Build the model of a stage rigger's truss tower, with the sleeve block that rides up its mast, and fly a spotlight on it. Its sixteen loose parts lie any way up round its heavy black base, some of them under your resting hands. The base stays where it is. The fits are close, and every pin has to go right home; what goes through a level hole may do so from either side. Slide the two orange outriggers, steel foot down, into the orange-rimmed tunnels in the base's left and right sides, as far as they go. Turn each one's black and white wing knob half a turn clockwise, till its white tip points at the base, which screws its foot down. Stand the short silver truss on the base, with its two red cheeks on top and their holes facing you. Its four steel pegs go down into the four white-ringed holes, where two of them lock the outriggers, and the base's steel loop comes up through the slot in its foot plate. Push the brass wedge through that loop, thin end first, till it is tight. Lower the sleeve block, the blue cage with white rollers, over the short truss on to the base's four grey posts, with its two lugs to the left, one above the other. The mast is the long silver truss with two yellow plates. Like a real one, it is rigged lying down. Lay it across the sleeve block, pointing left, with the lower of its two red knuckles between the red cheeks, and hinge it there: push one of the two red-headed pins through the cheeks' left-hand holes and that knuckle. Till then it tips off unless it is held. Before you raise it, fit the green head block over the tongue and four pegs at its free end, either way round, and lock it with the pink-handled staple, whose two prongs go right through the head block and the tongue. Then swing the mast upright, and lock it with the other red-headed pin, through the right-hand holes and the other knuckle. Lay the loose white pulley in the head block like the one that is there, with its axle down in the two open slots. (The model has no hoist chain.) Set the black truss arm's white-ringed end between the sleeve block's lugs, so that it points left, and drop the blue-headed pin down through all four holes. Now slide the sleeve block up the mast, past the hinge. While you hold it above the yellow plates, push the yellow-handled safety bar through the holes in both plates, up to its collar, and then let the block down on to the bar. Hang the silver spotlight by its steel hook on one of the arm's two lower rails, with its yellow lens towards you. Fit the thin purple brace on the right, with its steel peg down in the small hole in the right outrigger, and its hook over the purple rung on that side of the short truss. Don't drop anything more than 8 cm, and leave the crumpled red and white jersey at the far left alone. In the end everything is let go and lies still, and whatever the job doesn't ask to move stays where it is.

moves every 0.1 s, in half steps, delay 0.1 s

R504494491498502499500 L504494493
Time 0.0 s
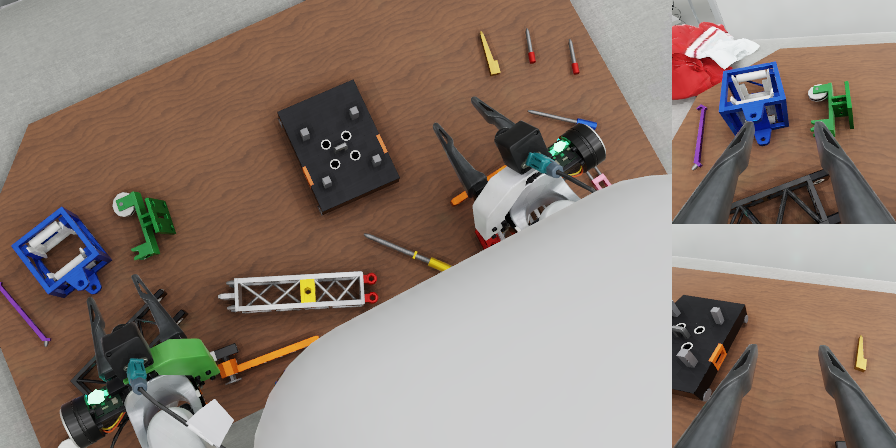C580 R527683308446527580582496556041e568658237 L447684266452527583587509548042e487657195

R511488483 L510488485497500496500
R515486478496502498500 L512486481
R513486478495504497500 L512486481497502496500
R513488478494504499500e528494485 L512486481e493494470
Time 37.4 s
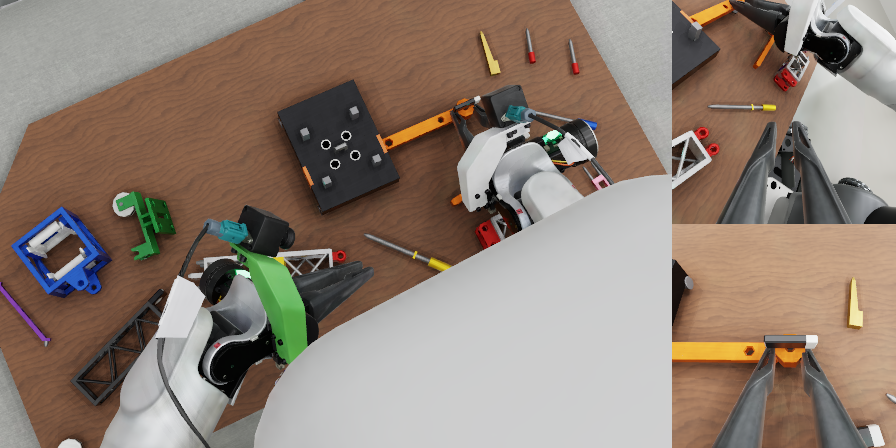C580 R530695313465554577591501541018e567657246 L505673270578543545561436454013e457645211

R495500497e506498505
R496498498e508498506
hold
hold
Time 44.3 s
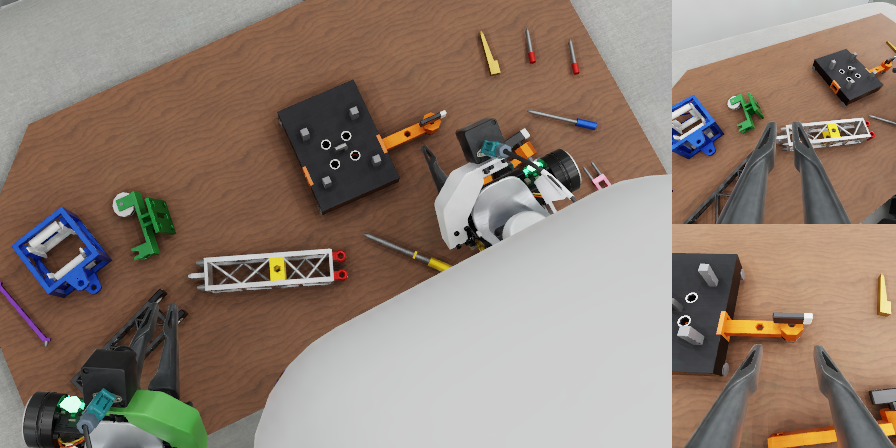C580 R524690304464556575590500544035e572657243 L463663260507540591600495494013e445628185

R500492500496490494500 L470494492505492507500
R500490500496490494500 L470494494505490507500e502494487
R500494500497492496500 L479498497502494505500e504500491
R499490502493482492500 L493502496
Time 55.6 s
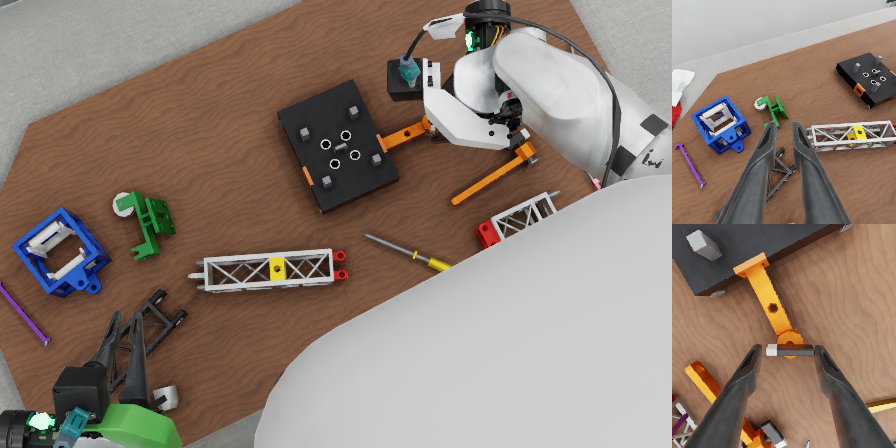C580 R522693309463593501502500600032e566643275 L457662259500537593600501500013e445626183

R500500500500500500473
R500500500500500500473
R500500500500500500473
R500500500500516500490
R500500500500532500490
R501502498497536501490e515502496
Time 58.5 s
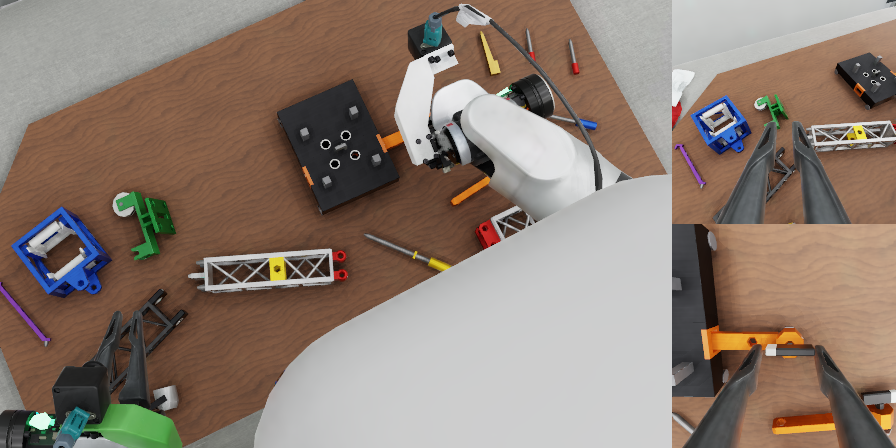C580 R522693310485593533591500541036e564650266 L457662259500537593600501500013e445626183

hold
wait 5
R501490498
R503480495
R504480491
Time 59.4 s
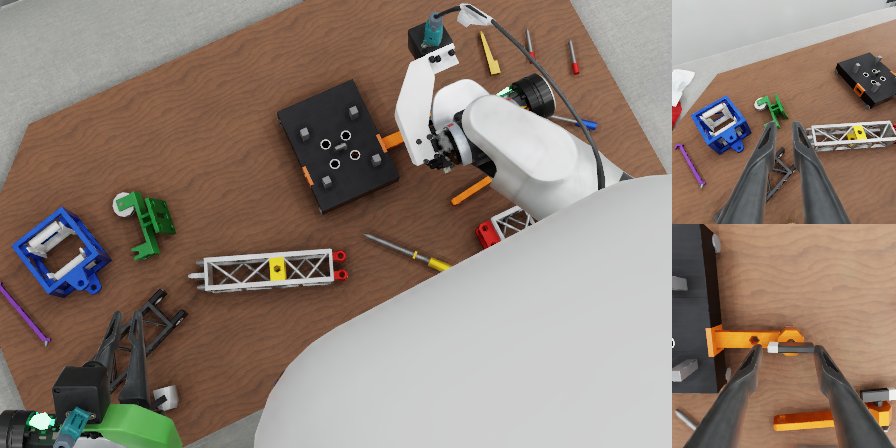C580 R522692309485593534591500541035e565650266 L457662259500537593600501500013e445626183

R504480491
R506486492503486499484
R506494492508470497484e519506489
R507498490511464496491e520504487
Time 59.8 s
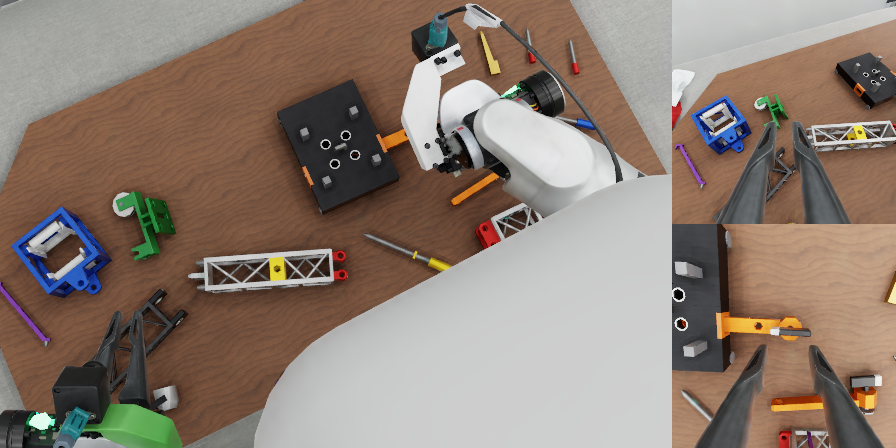C580 R523688308483592535588499548025e568650266 L457662259500537593600501500013e445626183

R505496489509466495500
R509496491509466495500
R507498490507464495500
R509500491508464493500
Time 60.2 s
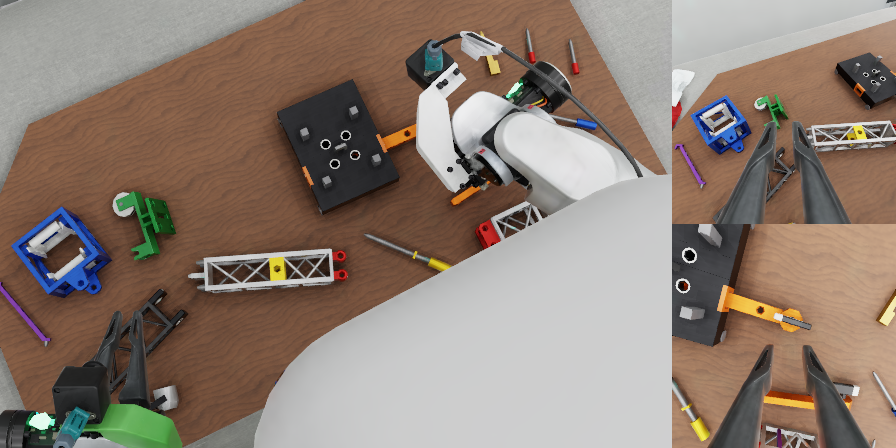C580 R524687306476590536572492569020e573650265 L457662259500537593600501500013e445626183

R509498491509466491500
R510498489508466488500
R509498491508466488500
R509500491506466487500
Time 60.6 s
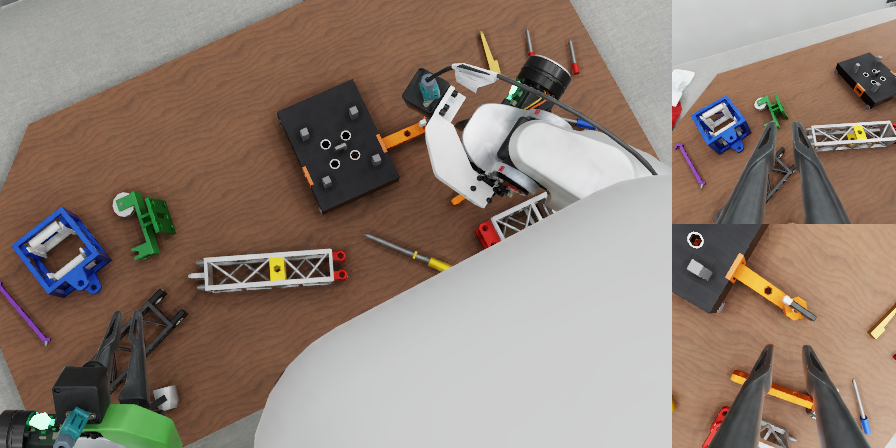C580 R526687304473590535551483584020e577648266 L457662259500537593600501500013e445626183

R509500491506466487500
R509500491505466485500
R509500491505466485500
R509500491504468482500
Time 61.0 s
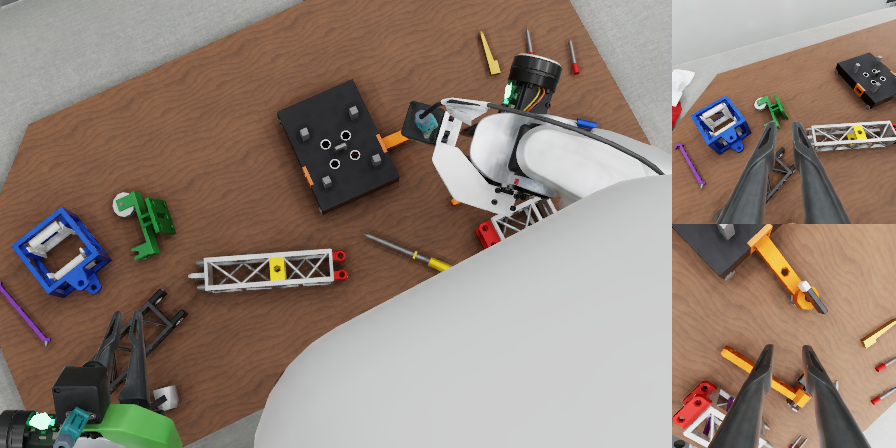C580 R528687301474591531526475593020e580645268 L457662259500537593600501500013e445626183

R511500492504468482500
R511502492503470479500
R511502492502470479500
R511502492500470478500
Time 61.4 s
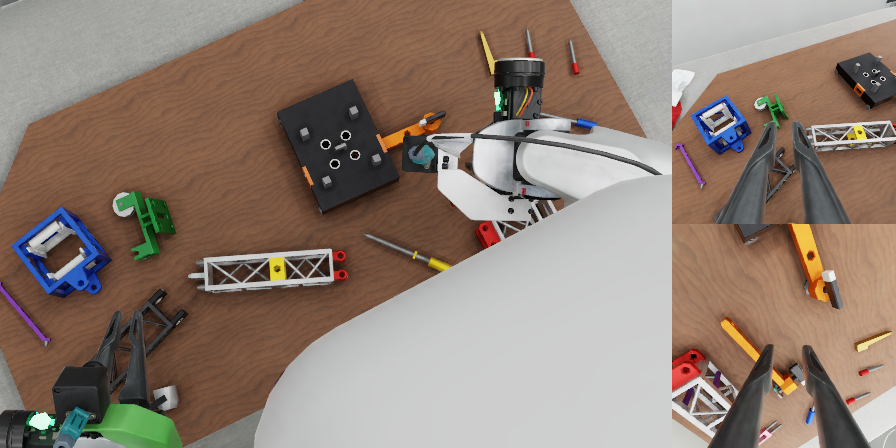C580 R530688299480594528500472596020e581643270 L457662259500537593600501500013e445626183

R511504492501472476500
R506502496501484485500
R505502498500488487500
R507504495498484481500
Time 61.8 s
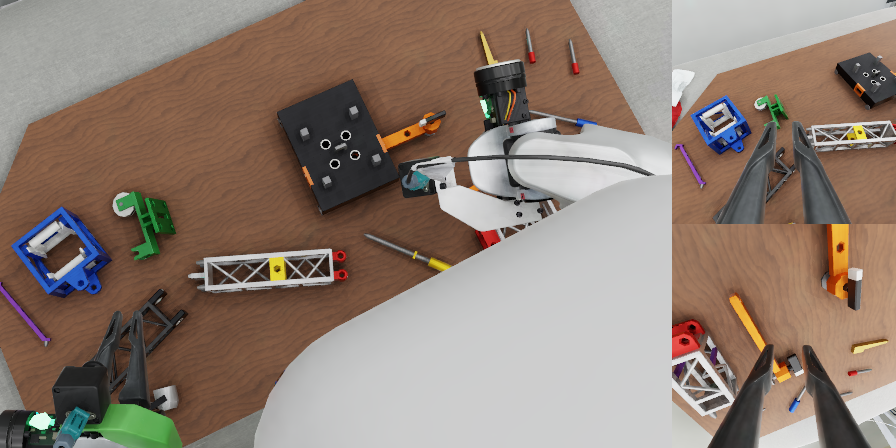C580 R532688298489596525480473594020e580642272 L457662259500537593600501500013e445626183

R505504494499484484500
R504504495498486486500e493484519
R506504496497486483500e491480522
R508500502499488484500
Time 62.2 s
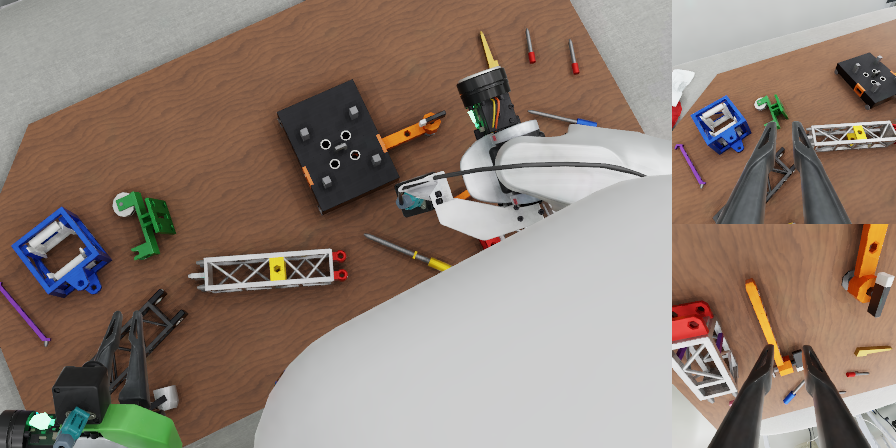C580 R533689296498597523466478592020e578641274 L457662259500537593600501500013e445626183

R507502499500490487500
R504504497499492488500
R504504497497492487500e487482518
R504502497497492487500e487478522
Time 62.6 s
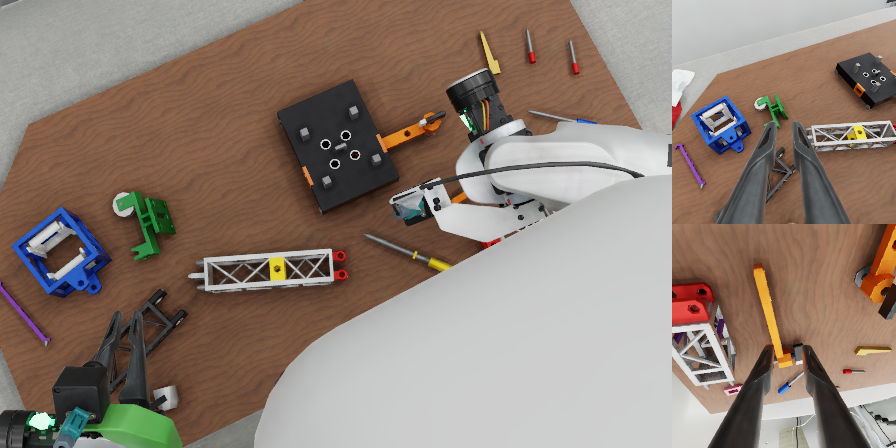C580 R534690295506597521458483589020e576639276 L457662259500537593600501500013e445626183

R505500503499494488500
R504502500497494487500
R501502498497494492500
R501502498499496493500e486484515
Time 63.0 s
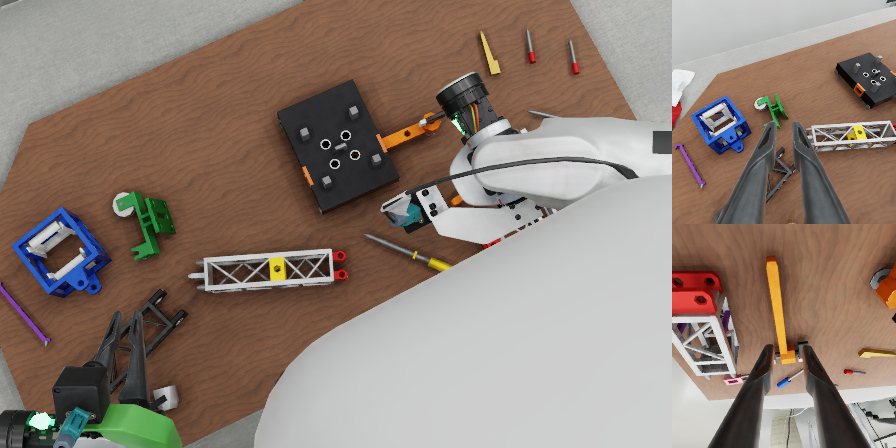C580 R535691295513597520452488587020e574636279 L457662259500537593600501500013e445626183

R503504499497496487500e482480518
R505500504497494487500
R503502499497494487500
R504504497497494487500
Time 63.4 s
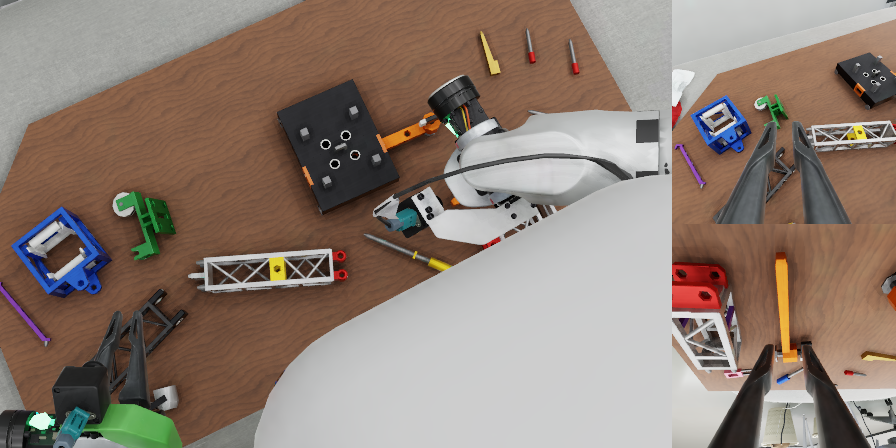C580 R536691295520596518449494586020e571634281 L457662259500537593600501500013e445626183

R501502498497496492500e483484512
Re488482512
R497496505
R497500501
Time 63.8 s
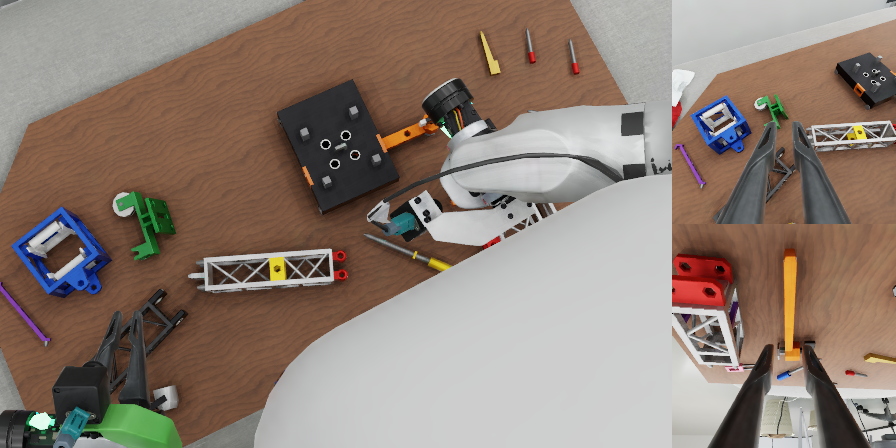C580 R537692295524595518447498584020e569632283 L457662259500537593600501500013e445626183

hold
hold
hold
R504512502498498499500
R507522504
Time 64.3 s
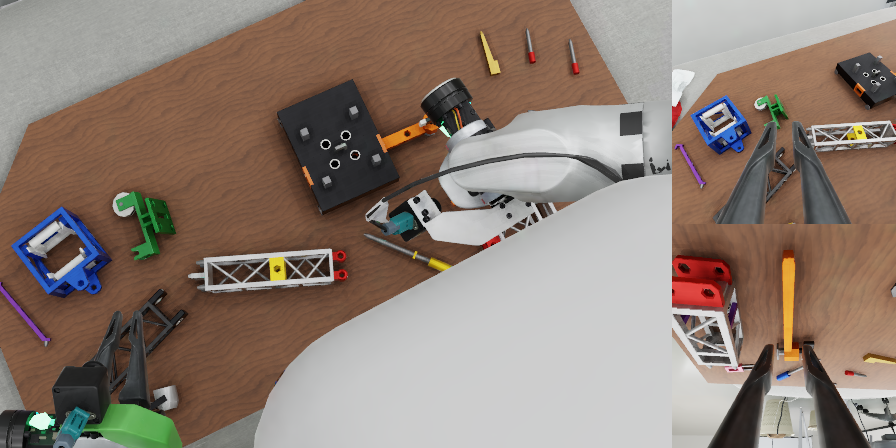C580 R537692295524595518446498584020e568632283 L457662259500537593600501500013e445626183

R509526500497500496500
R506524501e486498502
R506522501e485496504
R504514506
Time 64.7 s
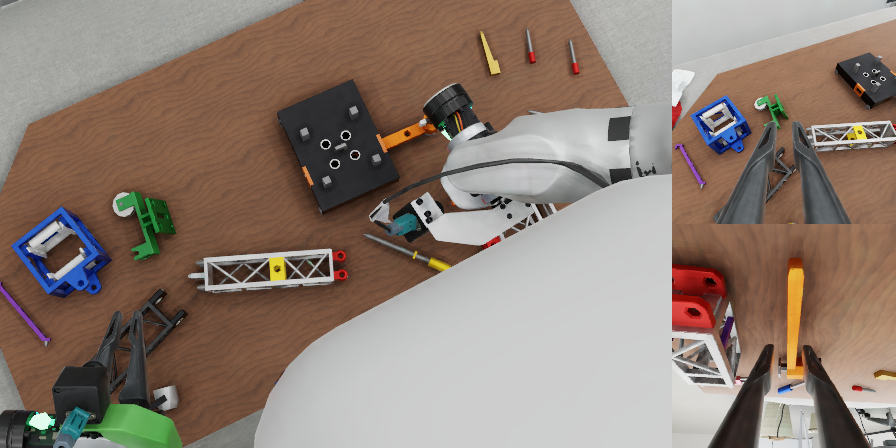C580 R538697295525595516446500584020e567633282 L457662259500537593600501500013e445626183

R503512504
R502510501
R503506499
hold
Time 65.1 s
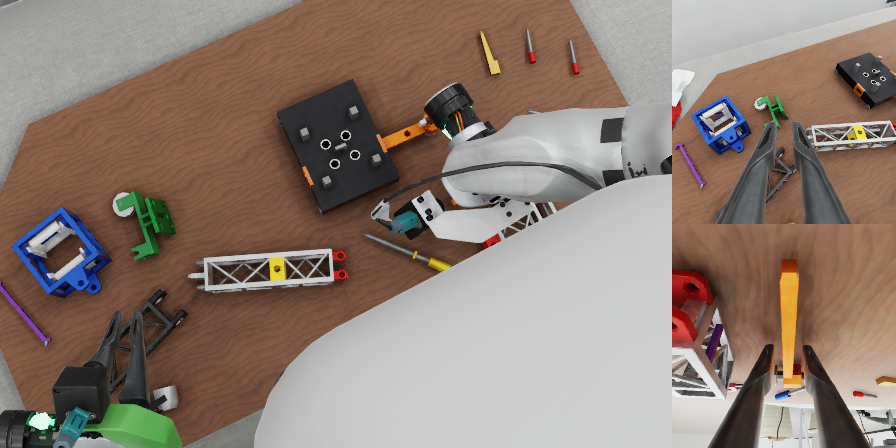C580 R538699296525595516446500584020e566634282 L457662259500537593600501500013e445626183

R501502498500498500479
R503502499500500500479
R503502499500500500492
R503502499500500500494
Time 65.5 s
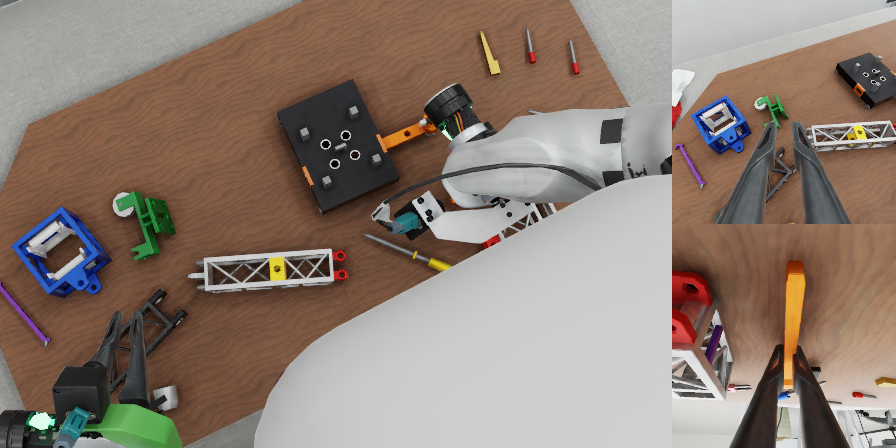C580 R538699296525595517446499584007e566634282 L457662259500537593600501500013e445626183

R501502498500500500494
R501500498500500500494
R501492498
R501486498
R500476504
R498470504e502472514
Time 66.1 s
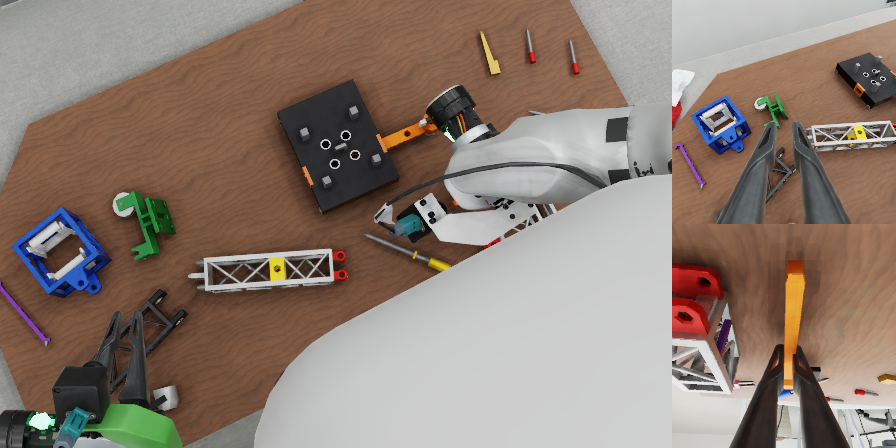C580 R539698295525595516446500584007e567633283 L457662259500537593600501500013e445626183

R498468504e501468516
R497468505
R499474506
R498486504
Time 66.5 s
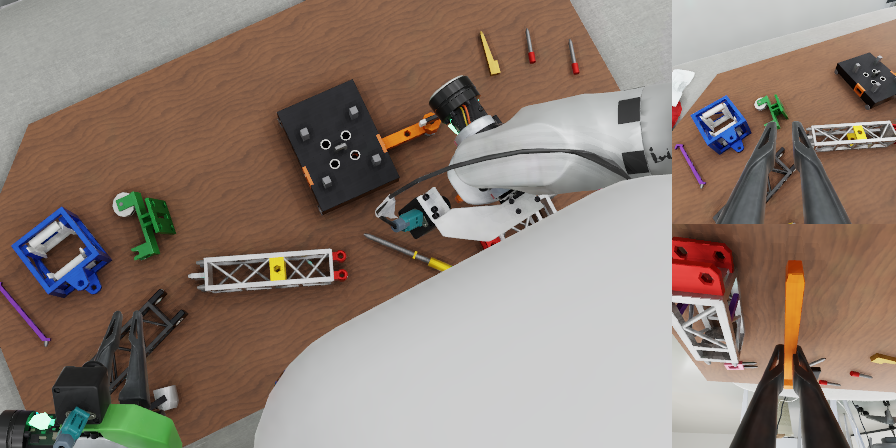C580 R539692295525595516446500584007e568628285 L457662259500537593600501500013e445626183

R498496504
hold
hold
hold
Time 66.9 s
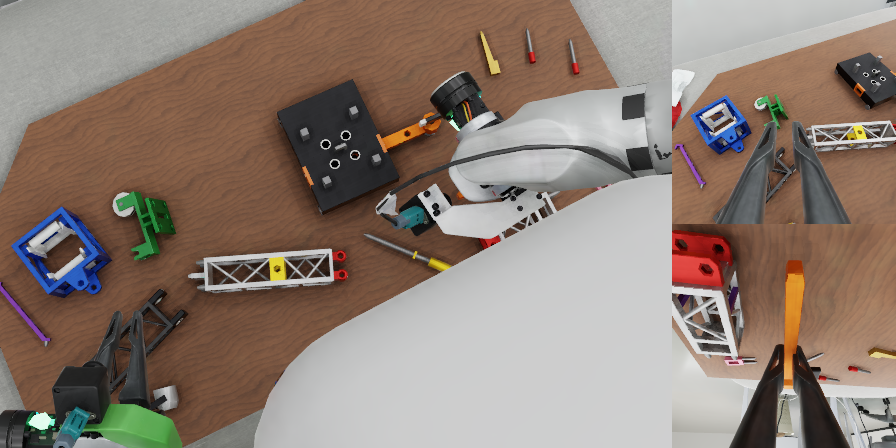C580 R539691296525595516446500584007e568627285 L457662259500537593600501500013e445626183

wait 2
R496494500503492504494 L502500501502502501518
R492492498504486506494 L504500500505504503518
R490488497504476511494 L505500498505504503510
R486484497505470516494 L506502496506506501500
